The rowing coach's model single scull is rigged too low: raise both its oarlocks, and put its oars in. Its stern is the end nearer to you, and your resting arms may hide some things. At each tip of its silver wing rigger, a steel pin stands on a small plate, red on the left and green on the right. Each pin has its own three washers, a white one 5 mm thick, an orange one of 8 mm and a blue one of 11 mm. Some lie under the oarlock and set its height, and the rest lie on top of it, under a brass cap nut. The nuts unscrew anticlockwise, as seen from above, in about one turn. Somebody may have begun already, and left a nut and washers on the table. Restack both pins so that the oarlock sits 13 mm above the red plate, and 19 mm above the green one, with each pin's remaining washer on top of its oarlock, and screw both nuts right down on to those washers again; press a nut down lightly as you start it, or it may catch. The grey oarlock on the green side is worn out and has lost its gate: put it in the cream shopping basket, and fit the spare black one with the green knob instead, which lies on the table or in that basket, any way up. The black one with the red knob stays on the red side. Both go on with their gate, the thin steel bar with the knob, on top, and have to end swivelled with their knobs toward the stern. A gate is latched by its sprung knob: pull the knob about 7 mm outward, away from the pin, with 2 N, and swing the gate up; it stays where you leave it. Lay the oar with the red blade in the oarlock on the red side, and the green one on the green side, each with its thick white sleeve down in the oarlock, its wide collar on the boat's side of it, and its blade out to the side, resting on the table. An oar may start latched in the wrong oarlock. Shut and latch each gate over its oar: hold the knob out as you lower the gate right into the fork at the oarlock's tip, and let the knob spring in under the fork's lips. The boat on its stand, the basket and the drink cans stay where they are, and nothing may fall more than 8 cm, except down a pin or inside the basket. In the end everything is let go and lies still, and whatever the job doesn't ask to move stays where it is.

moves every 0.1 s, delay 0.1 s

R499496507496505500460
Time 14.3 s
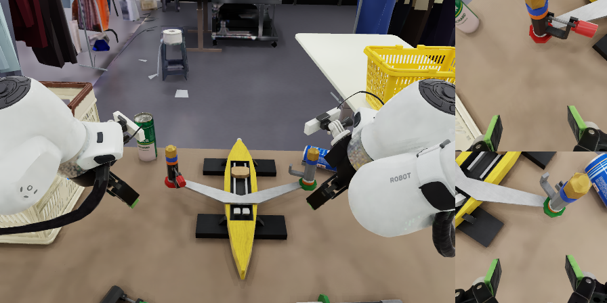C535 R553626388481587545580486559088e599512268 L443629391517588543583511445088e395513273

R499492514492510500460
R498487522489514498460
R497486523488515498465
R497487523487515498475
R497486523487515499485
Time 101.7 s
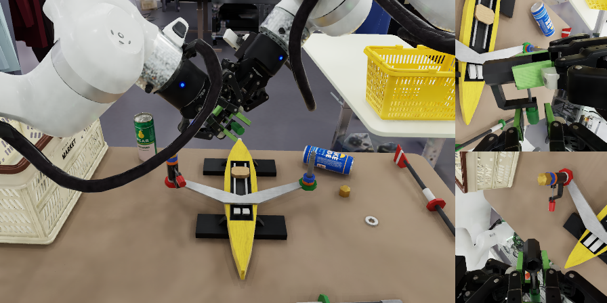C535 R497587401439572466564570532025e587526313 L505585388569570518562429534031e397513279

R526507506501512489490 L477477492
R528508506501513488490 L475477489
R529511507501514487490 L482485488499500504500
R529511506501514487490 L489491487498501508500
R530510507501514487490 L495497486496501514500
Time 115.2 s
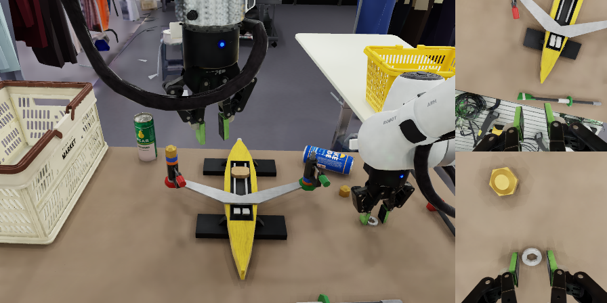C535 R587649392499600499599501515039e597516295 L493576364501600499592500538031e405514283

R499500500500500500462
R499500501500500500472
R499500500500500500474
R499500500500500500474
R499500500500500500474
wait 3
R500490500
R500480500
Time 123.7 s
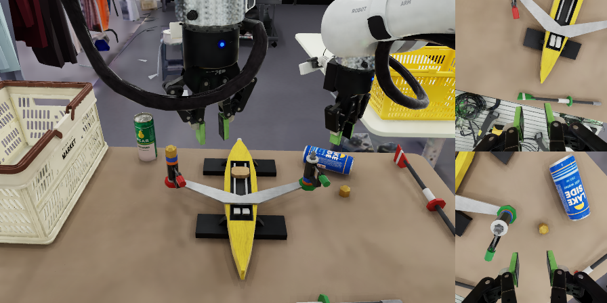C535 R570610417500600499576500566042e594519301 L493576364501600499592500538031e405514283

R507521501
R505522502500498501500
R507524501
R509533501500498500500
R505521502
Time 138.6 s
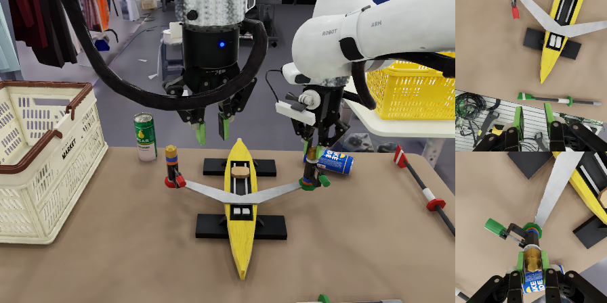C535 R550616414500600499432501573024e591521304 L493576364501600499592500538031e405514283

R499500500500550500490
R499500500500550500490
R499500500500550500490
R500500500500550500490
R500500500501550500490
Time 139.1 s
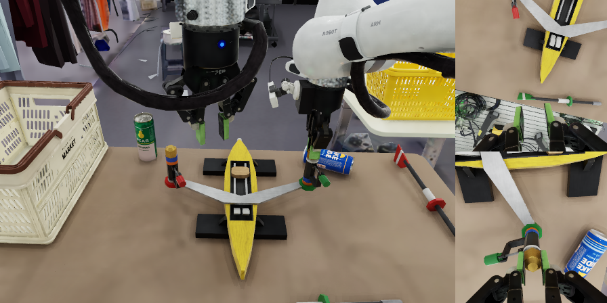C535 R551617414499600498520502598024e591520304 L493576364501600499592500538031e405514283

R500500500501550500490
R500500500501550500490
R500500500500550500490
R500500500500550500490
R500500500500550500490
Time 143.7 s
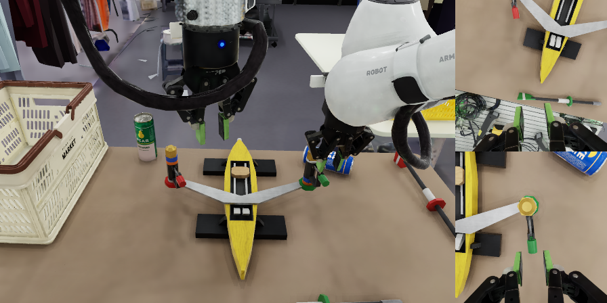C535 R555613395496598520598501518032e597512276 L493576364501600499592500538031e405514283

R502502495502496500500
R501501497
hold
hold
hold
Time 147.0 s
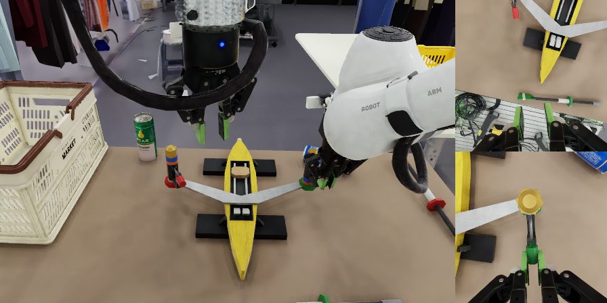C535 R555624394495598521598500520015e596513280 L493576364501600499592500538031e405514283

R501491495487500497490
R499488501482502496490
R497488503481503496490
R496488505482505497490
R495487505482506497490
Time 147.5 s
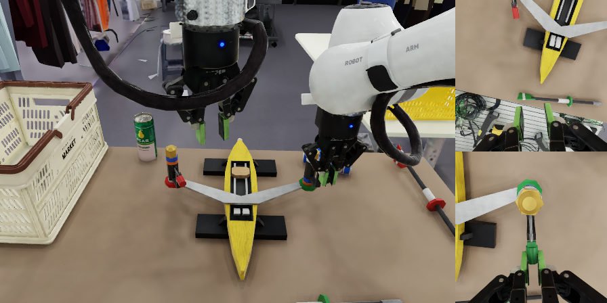C535 R555619393500600494599501516015e593515289 L493576364501600499592500538031e405514283

R495488508486506498490
R495487510490506498490
R495485512496506499490
R494484513499505500490
R495485516501503501490
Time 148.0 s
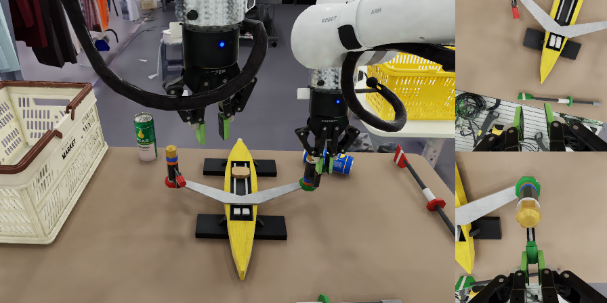C535 R553614397501598479600500506016e589520301 L493576364501600499592500538031e405514283

R496488517
R496491516
R497493515
R497495512
R497496510
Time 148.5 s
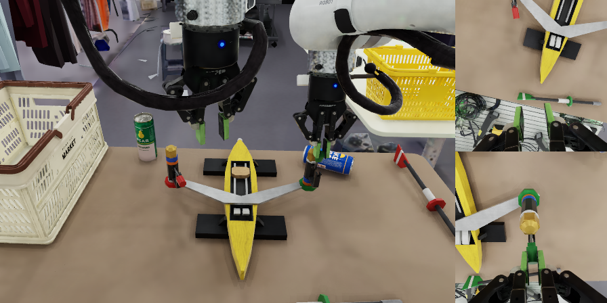C535 R553610403501598478600501505015e588522306 L493576364501600499592500538031e405514283

R497497511
R497497511
R498498510
R498498508
R498498507
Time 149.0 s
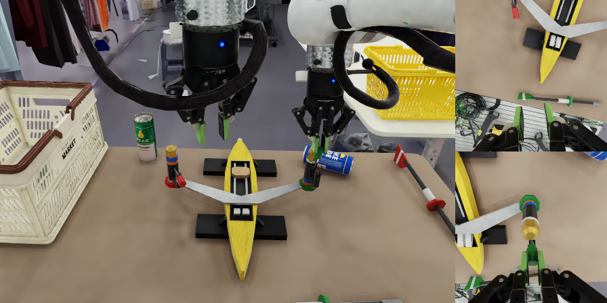C535 R552609406500598478600501505015e587523308 L493576364501600499592500538031e405514283

R498499506501500500517
R498499505501500500517
R498499504501500500517
R500500500500500500509
hold
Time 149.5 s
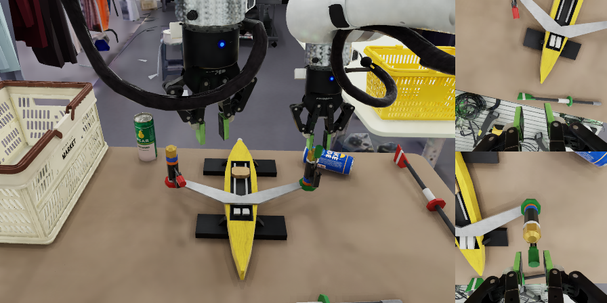C535 R552609408500598479600501506033e587524309 L493576364501600499592500538031e405514282

hold
R500491499 L487500500
R500481499 L474500500
R499481495500498500500 L463500499
R497489490501496500500 L464500498
R496497488501494500500 L466502499
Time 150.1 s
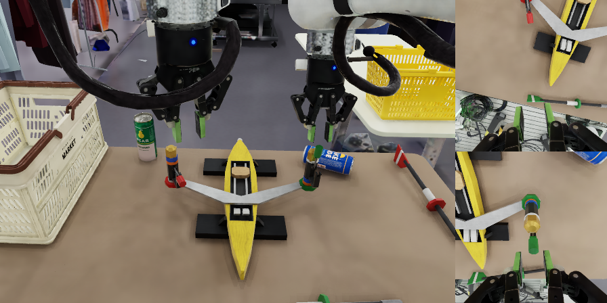C535 R551603406500598479600501509033e587523307 L480575365500600499592500539031e400513277

R498497492501496500500 L478502500
R496499483501491501500 L477501500
R493503472502485501500 L473501500
R493503476502490501500 L476500500
R494502477502490501500 L486499499
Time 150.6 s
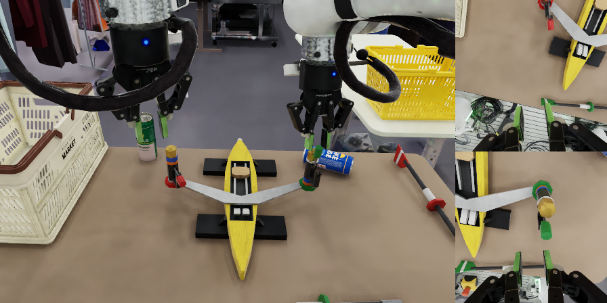C535 R547602396502598482597502526033e588519299 L466575365501600499592500539031e394513271

R494504476501485502500 L493501499
R493504478502489501500 L492502500
R493501476503490501500 L493500500
R495503475502486502500 L497500499
R494505479501490501500 L498501500
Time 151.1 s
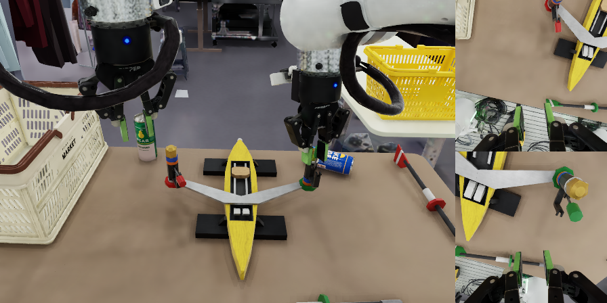C535 R544604385504599484588505548033e591515289 L463575365501600499592500539031e393513268

R492502477502490501500
R493503475502485502500
R493503478502489501500
R493502476502490501500
R494504476501486502500
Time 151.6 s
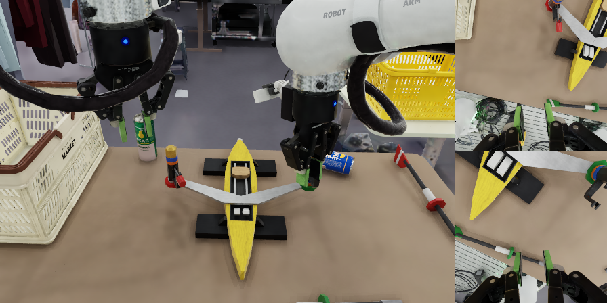C535 R539605374504599487576505565033e593513278 L463576365501600499592500538031e392513268

R494504478501490501500
R493504478503489502500
R493507477502485502500
R490514468502482502500
R490514467503482502500
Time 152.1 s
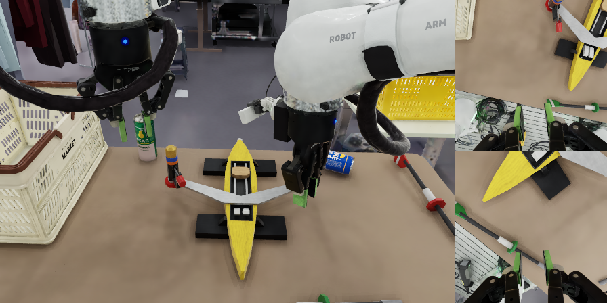C535 R534609360505599491556505583033e596512270 L463576365501600499592500538031e392513268

R492518472503483503500
R492522474502483503500
R493525475502482503500
R492525476502482502500
R496515486502490502500
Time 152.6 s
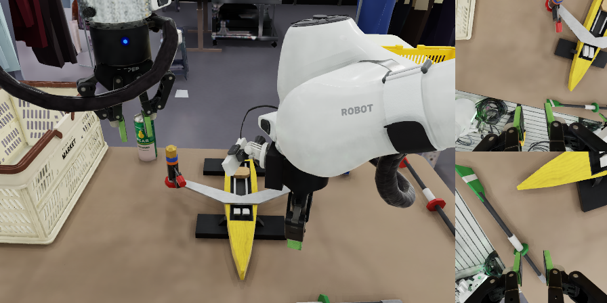C535 R530619347503600495525504597033e600512263 L463576365501600499592500538031e392513268

R496514488502492502500
R496513489501490502500
R495519483501489501500
R497510491501494501500
R499506494501495501500
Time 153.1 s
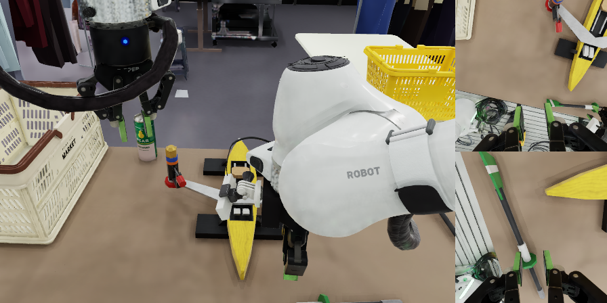C535 R527627341502600498511502599033e601512261 L463576365501600499592500538031e392513268

R498506494501494501500
R497509492501494501500
R498507494501496501500
R499505495501497501500
R498505495501496501500
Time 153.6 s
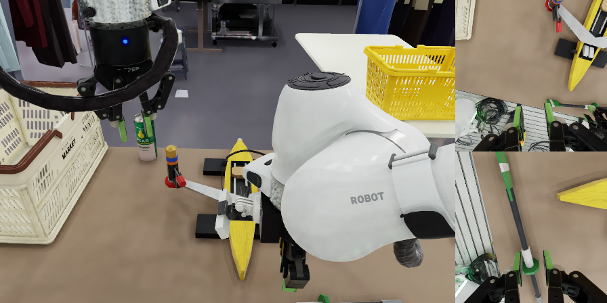C535 R526630338501600499502501600033e602512261 L463576365501600499592500538031e392513268

R498506494501496501500
R498505495500497501500
R499504496
R499501498
hold
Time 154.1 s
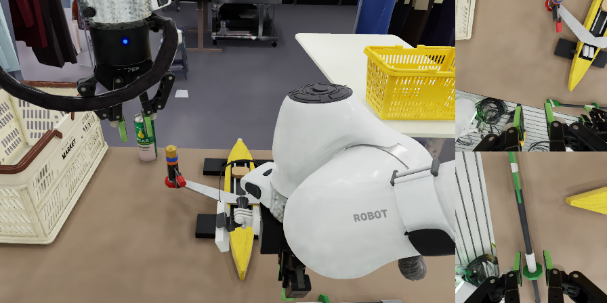C535 R526632336500600499497501600033e602512261 L463576365501600499592500538031e392513268

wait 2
R500509497501495501500
R501517494501492501500
R501516495501495501500
R500512499500498500500
R499511501
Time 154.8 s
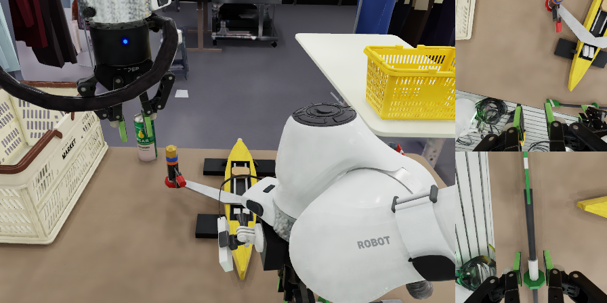C535 R526637335499600500490500600033e601512262 L463576365501600499592500538031e392513268

R500514500500498500500
R499512500
R500506500
R499506500
R500508501
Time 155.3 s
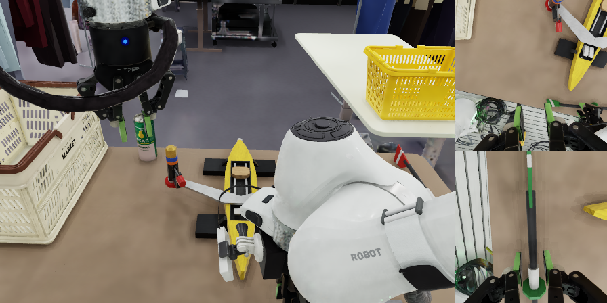C535 R526642334499600500488500599033e599512264 L463576365501600499592500538031e392513268

R500509501
R500505501
R500503501
R500504501
R500503501500500500468
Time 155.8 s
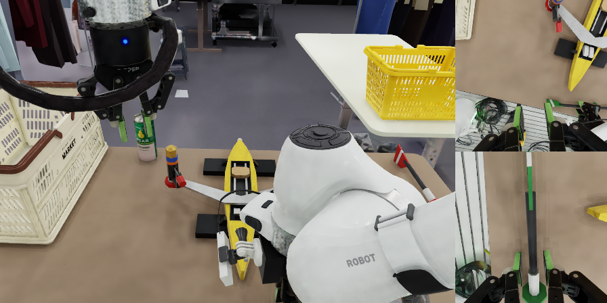C535 R526644334499600500488500599033e598512266 L463576365501600499592500538031e392513268

R500502501500500500468
R500500501500500500470
R500500501500500500481
R500500501500500500489
R500500501500500500489
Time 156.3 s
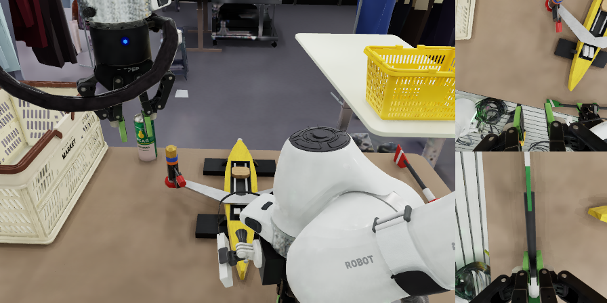C535 R526645334499600500488500599011e598512265 L463576365501600499592500538031e392513268

R500500500500500500489
hold
R500489500
R500478501
R503468503500505500490
R505468505499510500490
R507470510498515501490
R508469513498518501490
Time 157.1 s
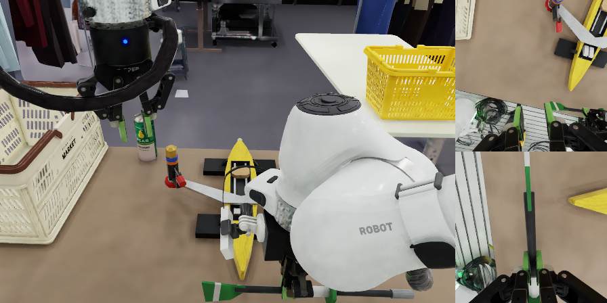C535 R527632337498600499502501600011e603512260 L463576365501600499592500538031e392513268

R509468514498519501490
R509468512498519501490
R508469513498519502490
R509469513499519502490
R508469512499519501490
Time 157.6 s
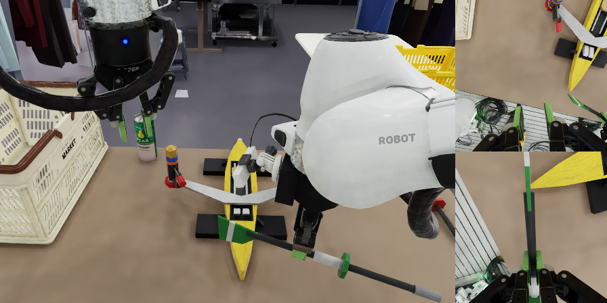C535 R532616346494600498537504593011e605513255 L463576365501600499592500538031e392513268

R508469512498518501490
R507472512498519501490
R508475513498519502490
R507479511498517501490
R508480511498516501490
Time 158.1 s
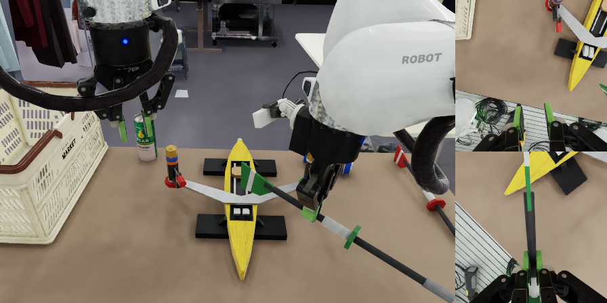C535 R536602352490600498565508575011e605513253 L463576365501600499592500538031e392513268

R510484517498516501490
R512488523499515502490
R511495521498513501490
R508498515498512501490
R503500508498514501490
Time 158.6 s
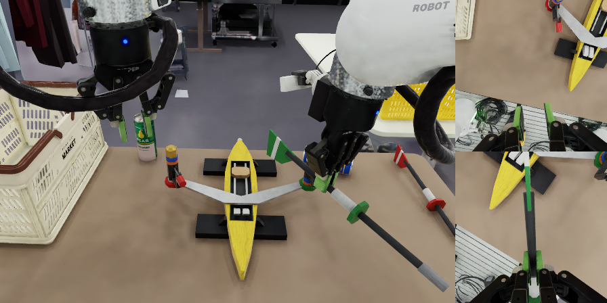C535 R542597362488599498583511555011e603513255 L463576365501600499592500538031e392513268

R503499506497518502490
R502500504496519501490
R502500505496518501490
R502499505496518501490
R502499505497519502490
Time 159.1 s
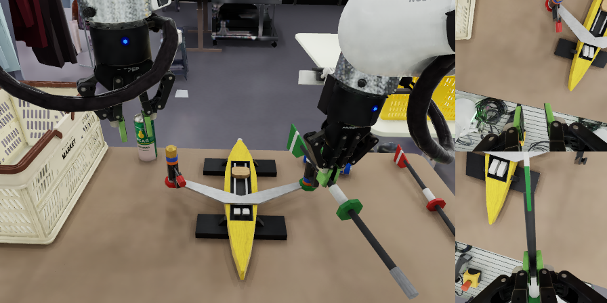C535 R544597365484599497596516524011e602513257 L463576365501600499592500538031e392513268

R501499504497519501490
R501500504497519501490
R502500505496519502490
R502500506496519502490
R502499506496518501490
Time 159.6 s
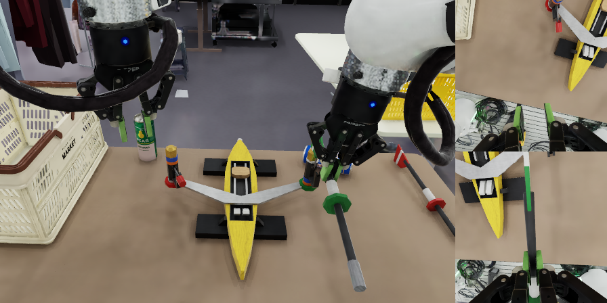C535 R546597367480598497597519488011e600513258 L463576365501600499592500538031e392513268

R501499505497518501490
R501499505497519502490
R502500505497519502490
R504501507496517501490
R505500511496515501490
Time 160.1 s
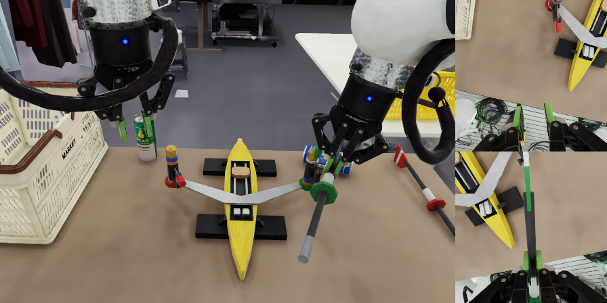C535 R547597370477597498587520456011e599512260 L463576365501600499592500538031e392513268

R509502519495515501490
R512504524495516501490
R511509521495515501490
R507510517495514501490
R505512513495516501490
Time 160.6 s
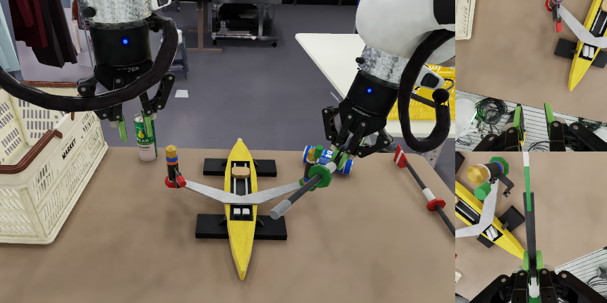C535 R553601379474597497571517432011e597512268 L463576365501600499592500538031e392513268

R506511515495518501490
R508514515495518502490
R507515515495518502490
R507518516494518501490
R507518517494518501490
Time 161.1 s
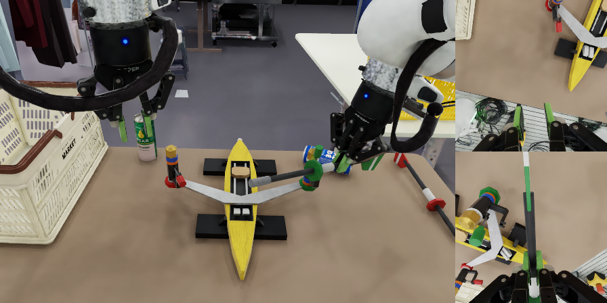C535 R557608387471596497544510411011e597512276 L463576365501600499592500538031e392513268

R503510511497510501490
R504509509498509501490
R503508508497511501490
R505512510497511501490
R503508507498506501490
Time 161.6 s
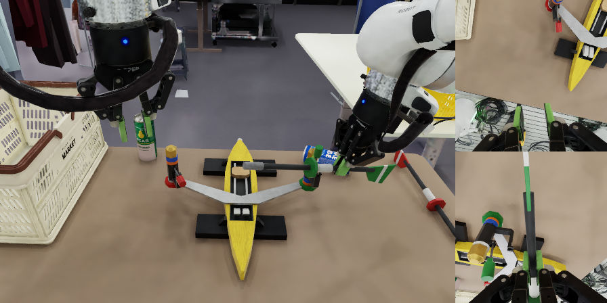C535 R560615393468595497524505403011e597513282 L463576365501600499592500538031e392513268

R500503505498505500490
R501503504498506500490
R502506505498506500490
R503506505499505501490
R501504504499505501490
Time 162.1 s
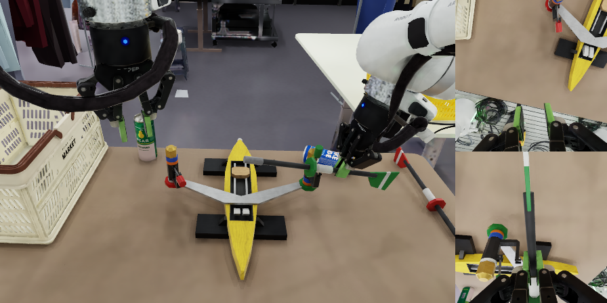C535 R561617395468595497515502401011e597514286 L463576365501600499592500538031e392513268

R501504504498505501490
R501505504498505500490
R500502503499503500490
hold
hold
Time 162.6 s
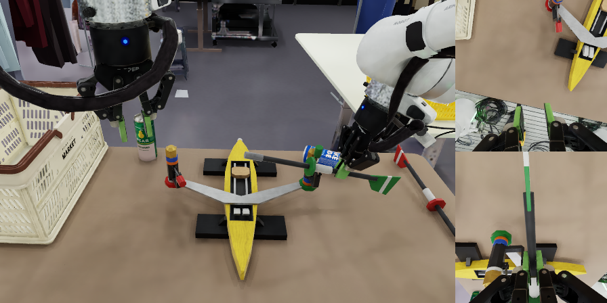C535 R562619397467594497509500400011e597515289 L463576365501600499592500538031e392513268

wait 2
R501503505
R503508511500500501490
R505512517
R506513518500501502490
R502513515
R500515512
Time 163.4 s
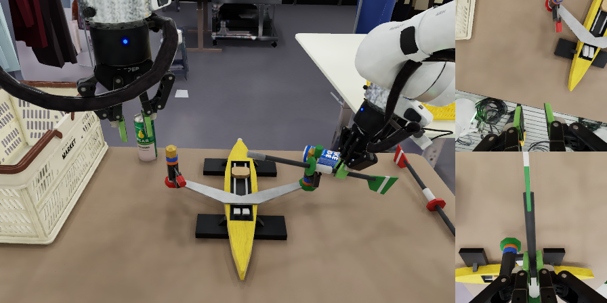C535 R564624403465594498508501400011e597516295 L463576365501600499592500538031e392513268

R499512507
R500511503
R501508502
R501511502
R501510502
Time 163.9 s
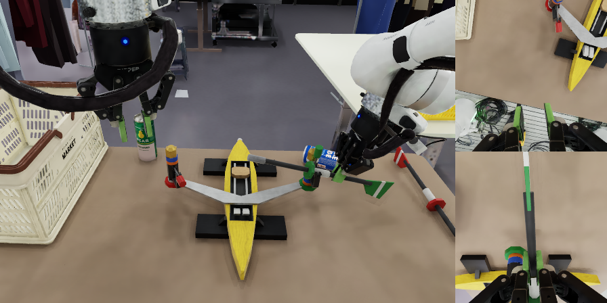C535 R564630405466594498508500400011e597518299 L463576365501600499592500538031e392513268

R501507502
R501506501
R501508502
R501507502
R501505502
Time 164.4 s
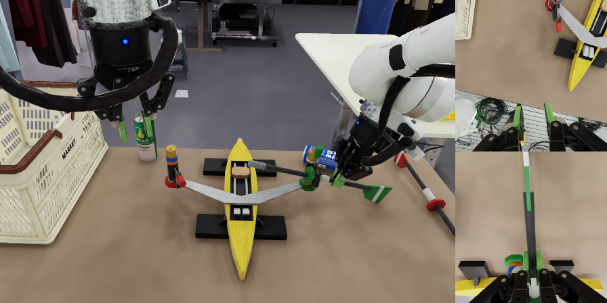C535 R565633405466594498508500400011e597518301 L463576365501600499592500538031e392513268

R501505501
R501504501500500499516
R501504501500500499516
R500503501500500499516
R500502501500500500508
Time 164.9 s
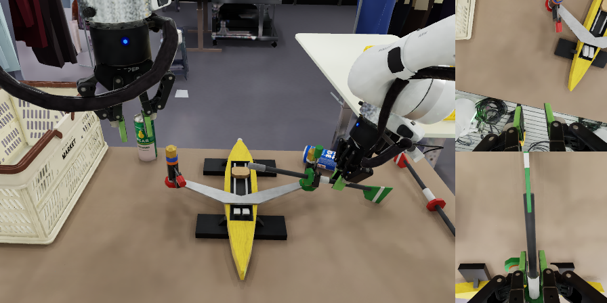C535 R565634405466594498508500400027e597519301 L463576365501600499592500538031e392513268

hold
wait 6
R502489500
R503477501
R505468499500499500505
R505469498500498500505
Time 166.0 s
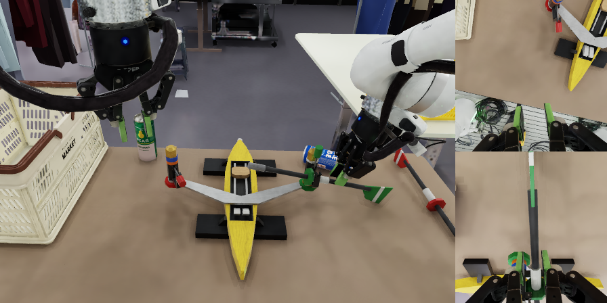C535 R566626406466594498509501400028e597518300 L463576365501600499592500538031e392513268

R504478498500491499500
R502483498500483499500
R501484499500481499500
R501484500501481499500
R501484499501481498500
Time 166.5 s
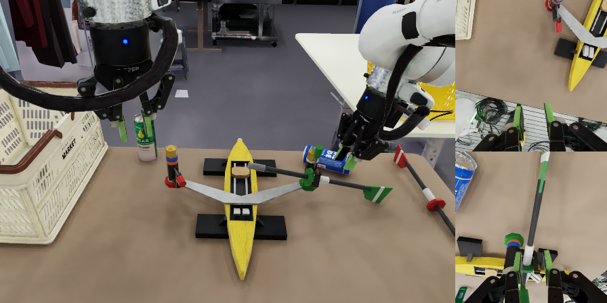C535 R567617406469595491535503406032e597518299 L463576365501600499592500538031e392513268

R500484498501481498500
R500485499501481498500
R499485500501482499500
R497485500501481499500
R495486500501481498500
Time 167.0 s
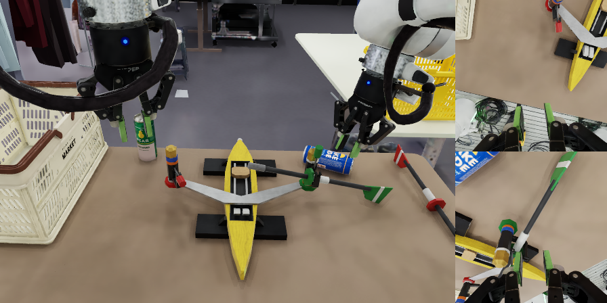C535 R567609406475596484565504424032e597519301 L463576365501600499592500538031e392513268

R493487499501481498500
R491488500501481498500
R492490500501481499500
R492492500501482498500
R492494500501482498500
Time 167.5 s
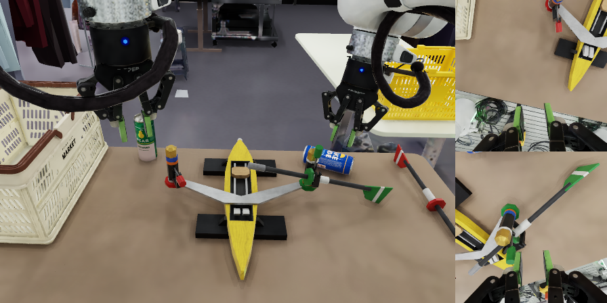C535 R563604406484597480587504451032e595520304 L463576365501600499592500538031e392513268

R491493500501481498500
R490494500501481499500
R490494500501481498500
R489495500501483498500
R490495501501485498500
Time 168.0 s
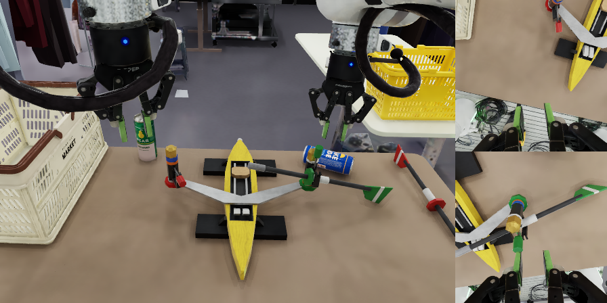C535 R557601407494597478599503484032e592522307 L463576365501600499592500538031e392513268

R493496501500488499500
R495497500500491499500
R494498500500492499500
R494498500501491499500
R493497500501491499500
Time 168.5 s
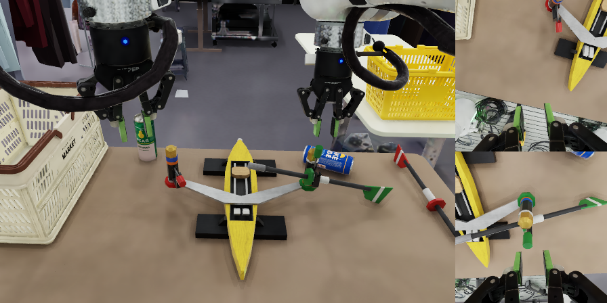C535 R553600407499598479600502503032e591523309 L463576365501600499592500538031e392513268

R495497500500494499500
R498499499
hold
hold
hold
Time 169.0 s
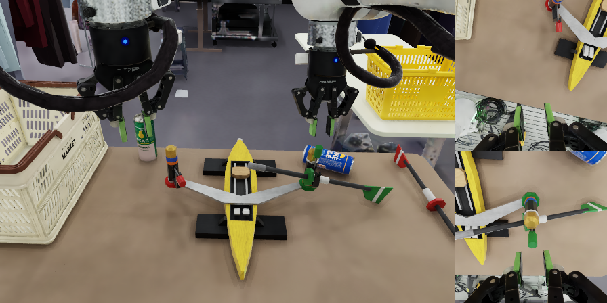C535 R552599407501598479600501508032e590524309 L463576365501600499592500538031e392513268

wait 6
R501507499
R500514498
R500514499
R499511499
R500508499
R500510499
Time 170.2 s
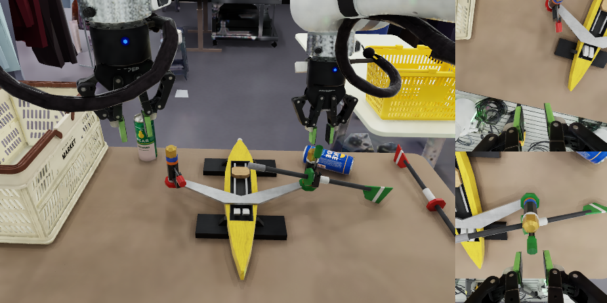C535 R552605406501598478600501508032e590523309 L463576365501600499592500538031e392513268

R500509500
R500504500
R500504500
R500506500
R499506500
